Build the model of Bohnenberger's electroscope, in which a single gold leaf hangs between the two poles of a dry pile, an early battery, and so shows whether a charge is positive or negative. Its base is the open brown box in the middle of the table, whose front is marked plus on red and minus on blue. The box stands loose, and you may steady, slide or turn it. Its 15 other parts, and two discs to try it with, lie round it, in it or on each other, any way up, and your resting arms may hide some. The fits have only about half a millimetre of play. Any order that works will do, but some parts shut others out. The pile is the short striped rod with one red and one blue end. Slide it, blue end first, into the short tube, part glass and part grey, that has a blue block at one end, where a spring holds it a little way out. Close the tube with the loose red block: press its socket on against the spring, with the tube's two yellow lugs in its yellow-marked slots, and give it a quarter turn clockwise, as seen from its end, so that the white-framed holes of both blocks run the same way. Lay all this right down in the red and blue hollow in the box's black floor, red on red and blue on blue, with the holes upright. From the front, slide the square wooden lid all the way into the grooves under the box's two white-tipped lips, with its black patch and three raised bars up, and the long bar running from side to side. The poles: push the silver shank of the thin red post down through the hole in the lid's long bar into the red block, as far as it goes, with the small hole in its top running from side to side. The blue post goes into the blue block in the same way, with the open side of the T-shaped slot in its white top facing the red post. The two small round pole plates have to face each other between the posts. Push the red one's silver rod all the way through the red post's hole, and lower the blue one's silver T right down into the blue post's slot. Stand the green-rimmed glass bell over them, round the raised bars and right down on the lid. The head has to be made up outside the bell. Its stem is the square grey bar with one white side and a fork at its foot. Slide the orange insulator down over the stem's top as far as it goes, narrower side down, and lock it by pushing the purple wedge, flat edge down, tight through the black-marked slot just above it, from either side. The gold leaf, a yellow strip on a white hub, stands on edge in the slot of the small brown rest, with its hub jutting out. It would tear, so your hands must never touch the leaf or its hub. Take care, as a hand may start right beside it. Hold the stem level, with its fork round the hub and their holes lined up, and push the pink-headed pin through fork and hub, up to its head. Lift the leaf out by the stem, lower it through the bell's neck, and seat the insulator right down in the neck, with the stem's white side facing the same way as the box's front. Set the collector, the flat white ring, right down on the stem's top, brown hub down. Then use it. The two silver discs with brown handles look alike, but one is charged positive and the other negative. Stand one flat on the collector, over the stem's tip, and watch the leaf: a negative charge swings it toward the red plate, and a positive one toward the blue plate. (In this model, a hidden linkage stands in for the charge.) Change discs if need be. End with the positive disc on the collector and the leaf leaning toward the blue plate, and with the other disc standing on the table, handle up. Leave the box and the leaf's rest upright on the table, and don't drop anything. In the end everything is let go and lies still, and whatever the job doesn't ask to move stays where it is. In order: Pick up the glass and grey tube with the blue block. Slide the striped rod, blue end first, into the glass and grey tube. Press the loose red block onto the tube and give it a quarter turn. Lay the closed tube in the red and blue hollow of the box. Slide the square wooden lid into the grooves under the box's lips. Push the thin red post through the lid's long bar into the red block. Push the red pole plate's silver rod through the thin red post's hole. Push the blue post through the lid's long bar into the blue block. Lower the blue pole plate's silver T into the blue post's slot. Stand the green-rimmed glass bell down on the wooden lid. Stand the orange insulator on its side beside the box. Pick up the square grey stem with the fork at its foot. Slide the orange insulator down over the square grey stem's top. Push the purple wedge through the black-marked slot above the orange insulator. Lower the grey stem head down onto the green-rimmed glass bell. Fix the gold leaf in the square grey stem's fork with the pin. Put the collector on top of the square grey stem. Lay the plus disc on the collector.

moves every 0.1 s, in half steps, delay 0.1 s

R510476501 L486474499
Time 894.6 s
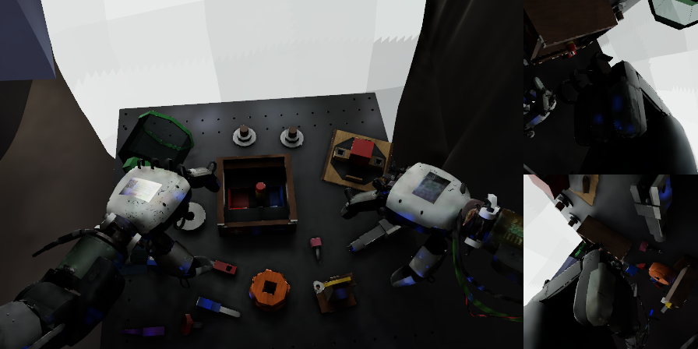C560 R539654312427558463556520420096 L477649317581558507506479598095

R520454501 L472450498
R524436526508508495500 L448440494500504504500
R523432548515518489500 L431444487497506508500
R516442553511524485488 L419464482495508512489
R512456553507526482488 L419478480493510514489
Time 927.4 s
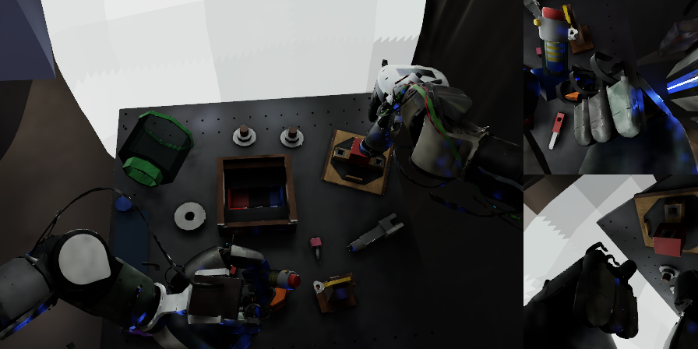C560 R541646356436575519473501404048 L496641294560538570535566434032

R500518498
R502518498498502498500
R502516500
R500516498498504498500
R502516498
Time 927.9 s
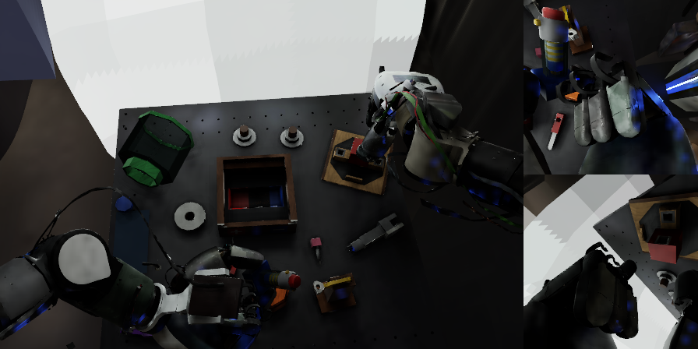C560 R541650356437575519471500404048 L497641294561538570535566433032

R500510500
R500504500
hold
hold
R498518500
R494530500
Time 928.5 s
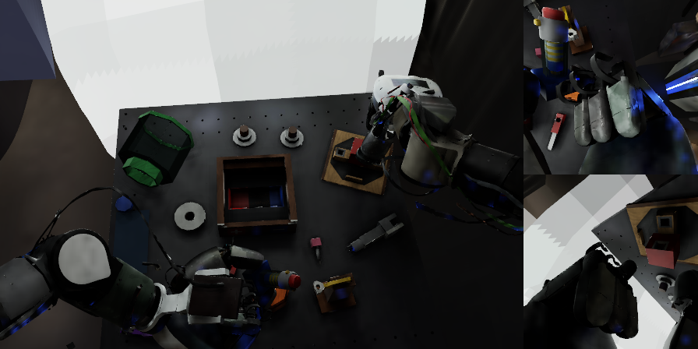C560 R541652356438576519470500405048 L497641293561538570535566433032

R494534498498498498500
R494522498
R496518500
R498516502
R500518500
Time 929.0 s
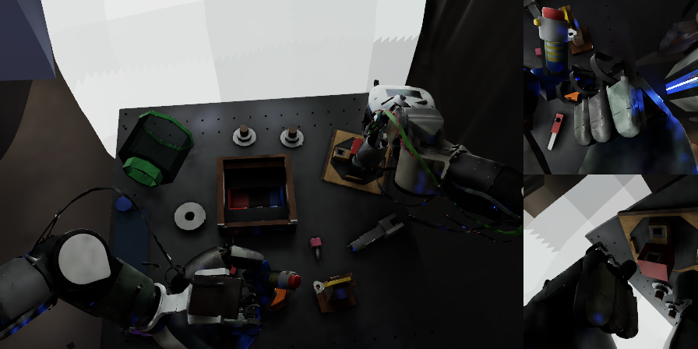C560 R541657355438576519470500404048 L497641293561538570535566433032

R498518500
R498518500
R498512500
R496504500500500500489
R494500500500500500489
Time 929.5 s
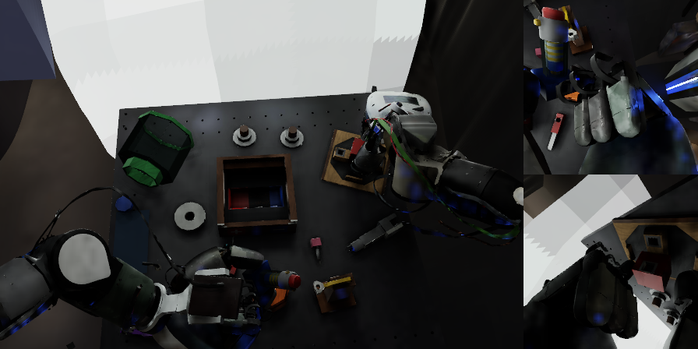C560 R541661355438576519471500404047 L497641293561538570535566433032

R496500500500500500489
R496500500500500500492
R498500500500500500495
hold
hold
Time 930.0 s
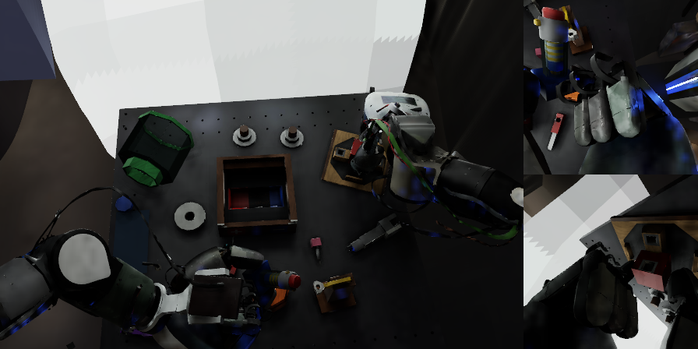C560 R540661355438576519471500404037 L497641293561538570535566433032

hold
R498500500500500500494
R500500500500500500494
R500500500500500500495
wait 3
R500500500500500500494
R500500500500500500494
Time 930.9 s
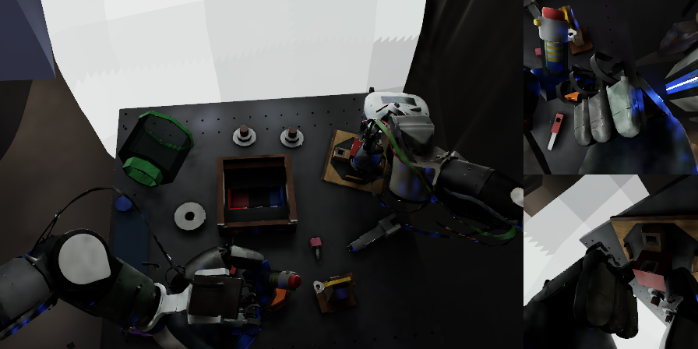C560 R540661355438576519471500404033 L497641293561538570535566433032

hold
hold
hold
R500500500500500500470
hold
hold
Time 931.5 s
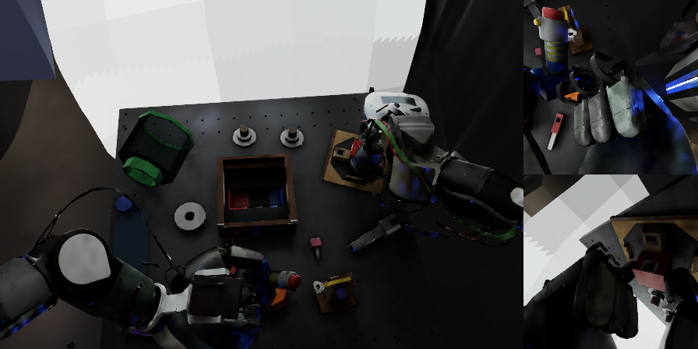C560 R540661355438576519471500404033 L497641293561538570535566433032

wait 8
R498472494502496500490
R497444488504492500490
R493442463510480501490
R494458443516472501490
R502482452508480499490
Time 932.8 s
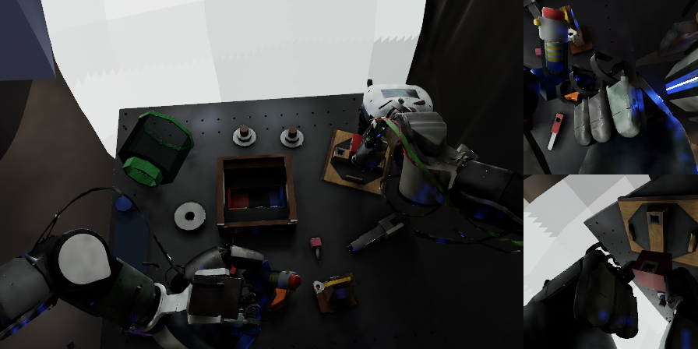C560 R538652351437576517480505402033 L497641293561538570535566433032

R502490448508476497490
R498486440514470499490
R495486425516464497490
R498486422514464497490
R497486428514464497490
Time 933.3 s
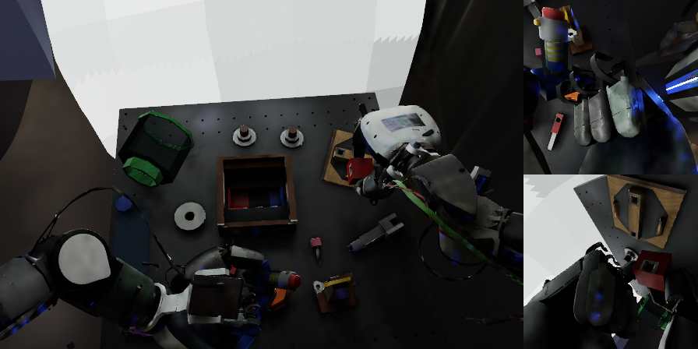C560 R535649337434574510505518402033 L497641293561538570535566433032

R501486436516464495490
R502488444514466495490
R502488448514470495490
R501488454514470495490
R499488456514470495490
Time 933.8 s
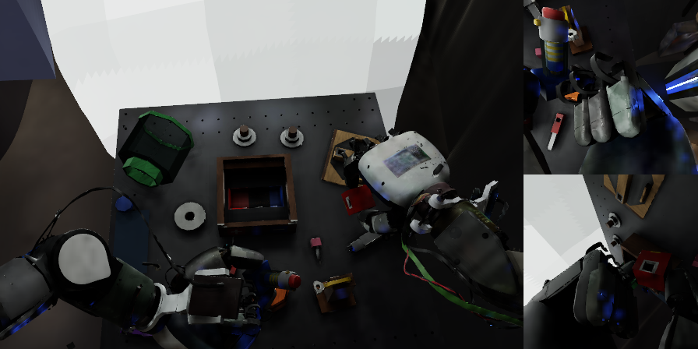C560 R532645323433574500534531411033 L497641293561538570535566433032

R501490460517472493490
R501488462516472495490
R497486464516468495490
R499484466518468495490
R498484468518468495490
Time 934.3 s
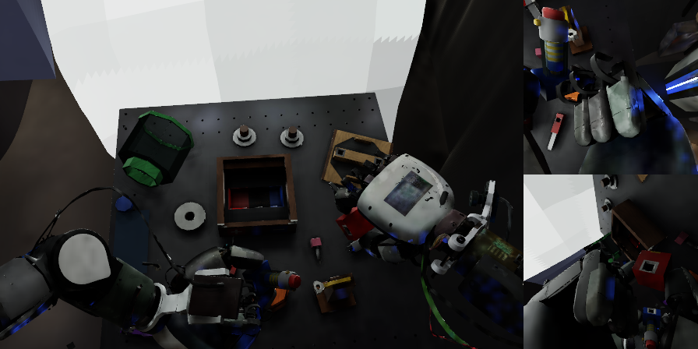C560 R530641312436576490560541431033 L497641293561538570535566433032

R494484467518466497490
R494482467520466497490
R494482469520466497490
R494482469520466497490
R492482469520466497490
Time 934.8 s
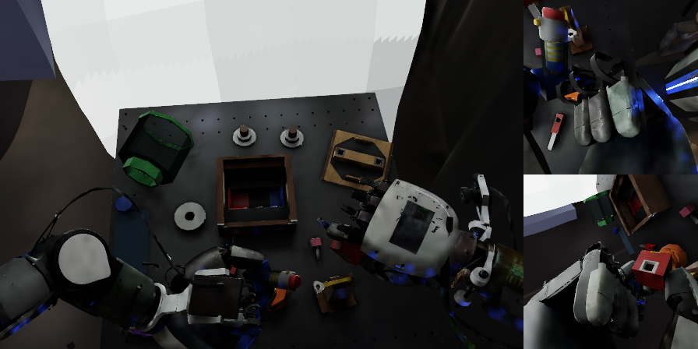C560 R527637303441579483577548457033 L497641293561538570535566433032

R492482469518466499490
R490480471518466499490
R490478473520466499490
R488478475520466501490
R488478479518466501490
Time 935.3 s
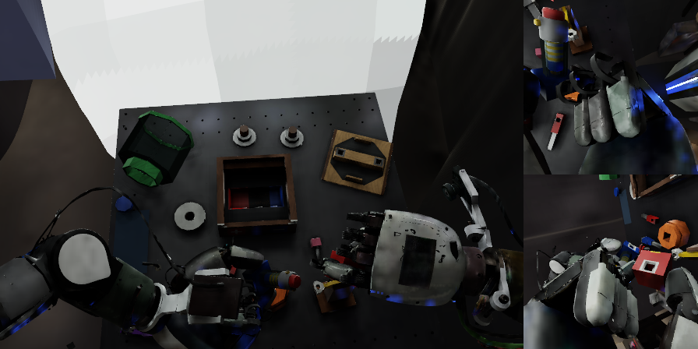C560 R524634294449583478586550491033 L497641293561538570535566433032

R485478481518466499490
R483478487520464501490
R481478487520464501490
R480478493520464501490
R480476495520464501490
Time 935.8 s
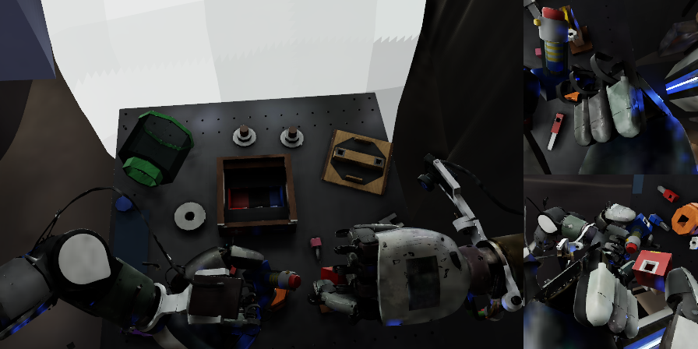C560 R521630288458587476584548525033 L497641293561538570535566433032

R480476499518464501490
R478478500518464501490
R476478500520464503490
R478478498518466503490
R484484499510478503490
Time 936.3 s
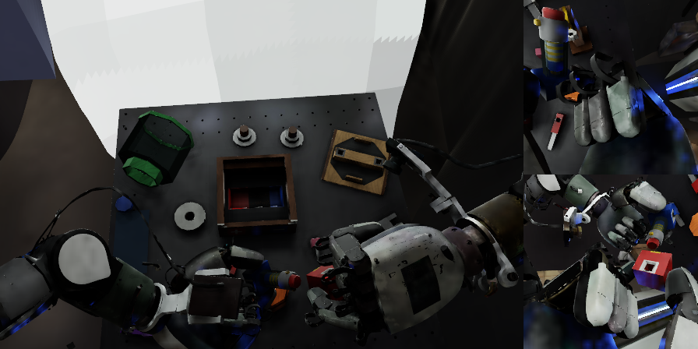C560 R517626287466591478572541557033 L497641293561538570535566433032

R484492503506486502490
R484502503504490500490
R484504505504492500490
R484504503504492500490
R484504503504492500490
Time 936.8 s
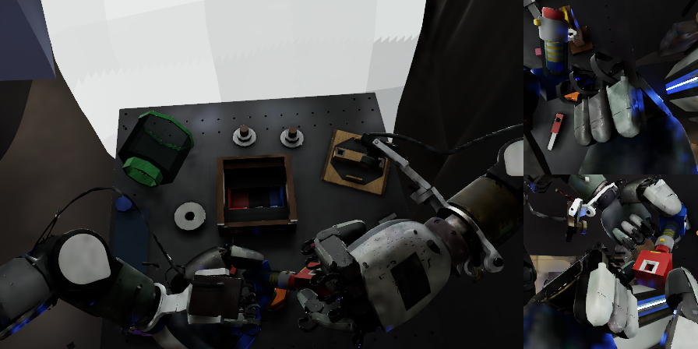C560 R514625287468592479565538566033 L497641293561538570535566433032

R488502503502494500490
R492498501
R496496502
hold
hold
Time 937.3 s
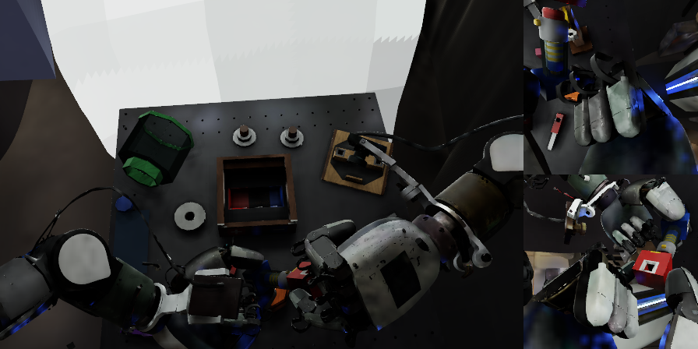C560 R512626287469593479563537569033 L497641293561538570535566433032

hold
R502504502
R504510502500500504490
R504510500
R502506500
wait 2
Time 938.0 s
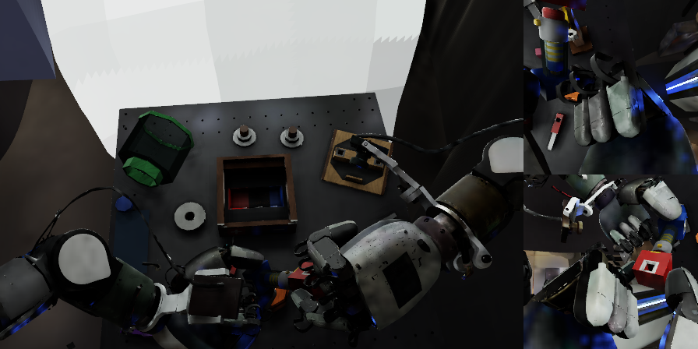C560 R512627288468592479562537569033 L497641293561538570535566433032

hold
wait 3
R500502498
R498504498498498498490
R496506500
R492508503
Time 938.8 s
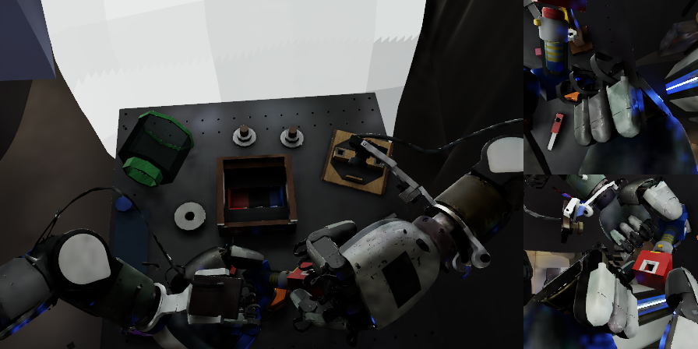C560 R512627288468592478562538569033 L497641293561538570535566433032

R492508503
R492510503
R490510503
R490510505
R490510505
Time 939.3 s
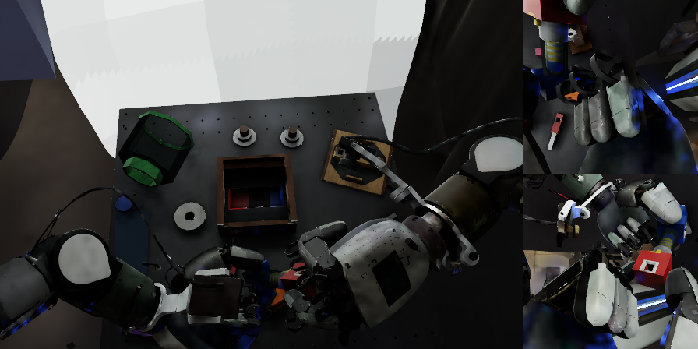C560 R510629288468592478562538569033 L497641293561538570535566433032

R490510503
R490510503
R490508503
R488510503
R488510503
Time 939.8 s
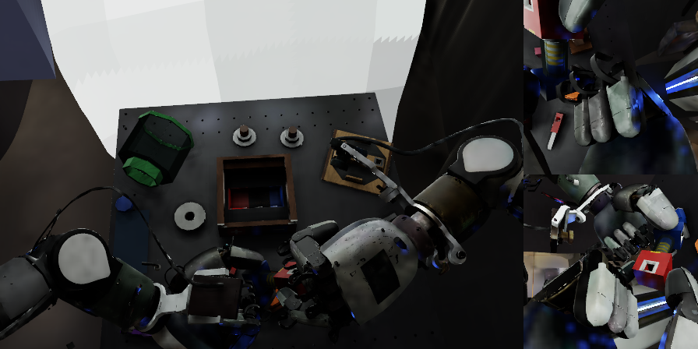C560 R508631289468592478562538569033 L496641293560539570535566433032

R492506501
R494504500 L504498498
R496504500 L504496498
R496504502 L504496498
R496504502 L504496498
R496504500 L504496498
R496504500 L506496498
R496504500 L504496498
R496504500 L504498498
R498504500 L504498498
R498504502 L504498498
R496504502 L504498498
R496504502 L504498498
R496504500 L504498498
R500500500 L504498498
L504498498
L504498498
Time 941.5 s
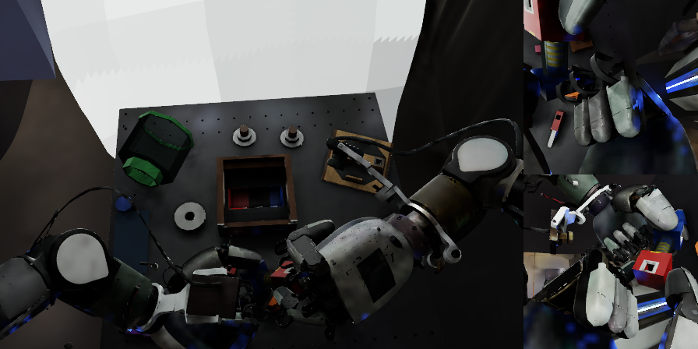C560 R507631290468592477561538569033 L496641294560539570535566433032

hold
hold
R498502502490510503490
R498502502479518508490
R500502500473524510490
R498502500473524508490
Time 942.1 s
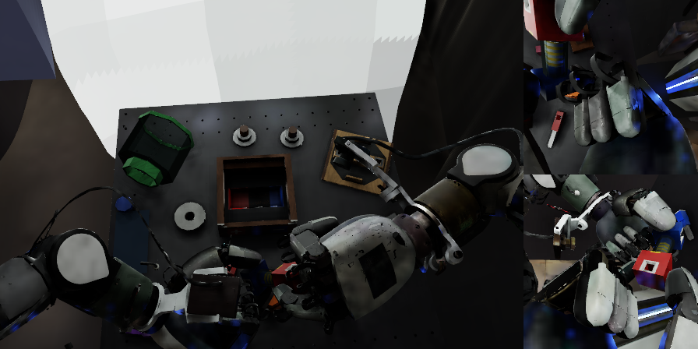C560 R507631290461587470566549558033 L496641294560539570535566434032

R498502500473524508490
R498502500473524510490
R498502500473524510490
R498502500473524508490
R498502500473524508490
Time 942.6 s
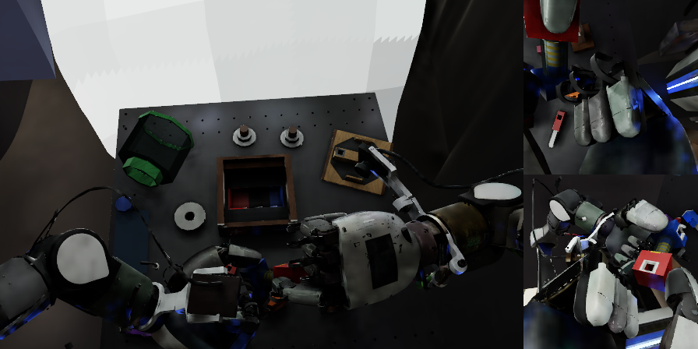C560 R507631290449577461570563534033 L496641294560538570536566434032

R498502500471524510490
R500504500471524510490
R500504500473524508490
R498502500473524508490
R498502500473524508490
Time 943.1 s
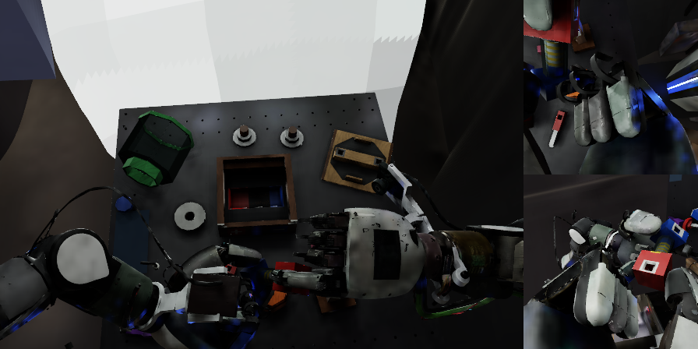C560 R507631290433561457567574501033 L496641294560538571536566434032

R498502500471524508490
R500502500471524510490
R500502500473524510490
R498504500473524510490
R498504500471524510490
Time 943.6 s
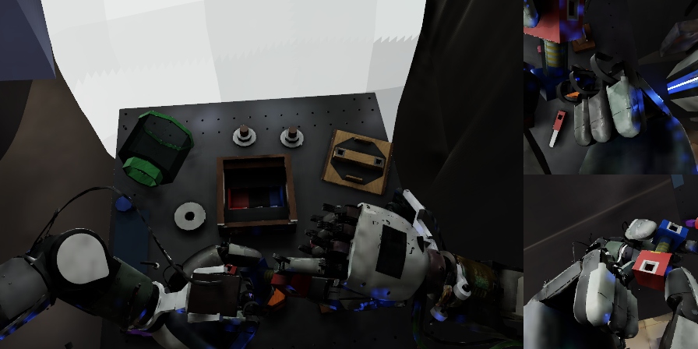C560 R507631291421546459559576473033 L496641294559538571536566434032

R498502500471522510490
R498502500471522508490
R498502500471524508490
R498502500471524510490
R500504500473524510490 L500500496
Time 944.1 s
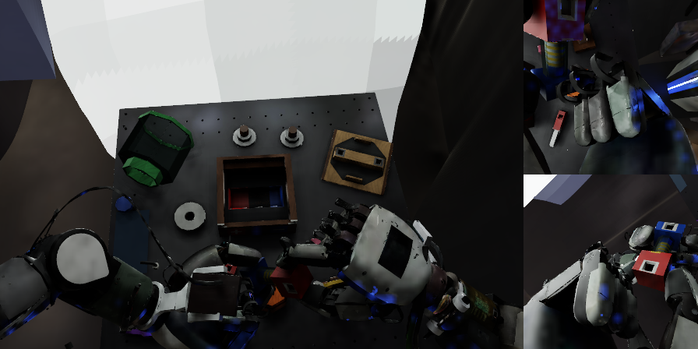C560 R507631291411531466545571445033 L496641295559538571536566434032

R500504500473524510490 L502500496
R500504500471524510490 L502500496
R498502500482516505490 L500500496
R500500500500500500490
R500500500500500500490
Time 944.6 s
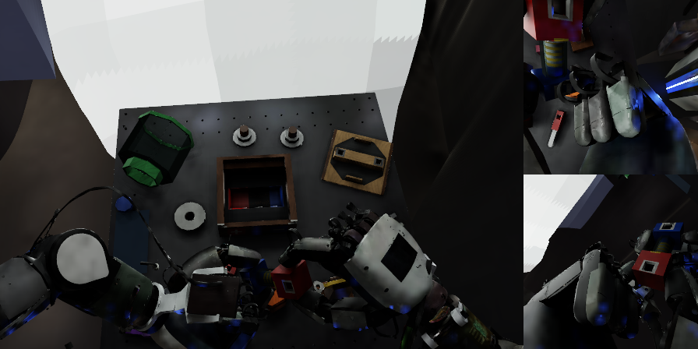C560 R507631290405520476531562428033 L496641294560539570535566434032

hold
hold
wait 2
R506500500
R510498499
R508498501
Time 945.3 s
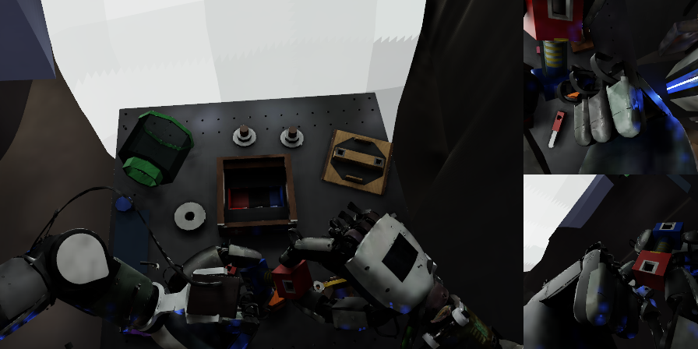C560 R508630290405520476531562428033 L496641294560538570536566434032

R504498502
L496502504
L496502504
R504500502 L496502504
R504500502 L496502504
L496502502
L496502502
L496502502
L496502502
L496502502
L496502502
L498502502
hold
hold
L498502502
L498502502
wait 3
R500500500500500500536
R500500500500500500536
R500500500500500500528
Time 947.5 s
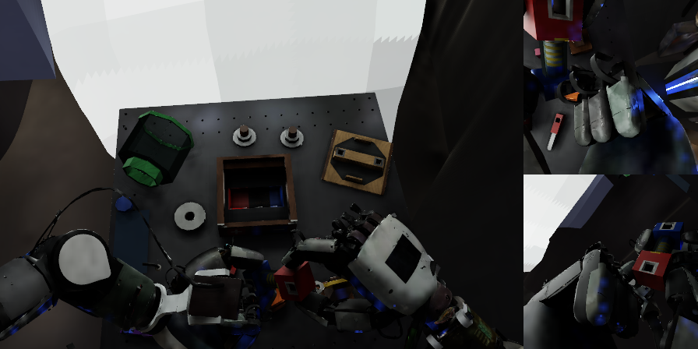C560 R508631290405520476531562428040 L497641293561538570535566433032

R498500498502498500517 L498500502
R498500498500498500511 L496500502
R500500500500500500508 L498500504
R500500500500500500506
R498498500500500500505
